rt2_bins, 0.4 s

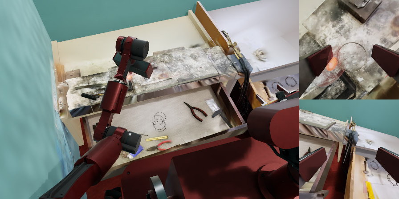R 393 -423 415, 94 0 -34, 9 -96 25, 92. L 650 95 397, 26 -24 -94, -67 -74 1, 73. Camera -33 224 1233, 53 -14 -83, -25 -97 0

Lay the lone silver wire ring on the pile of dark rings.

0 128 128 128 128 128 128 0 128 128 124 128 128 128 82
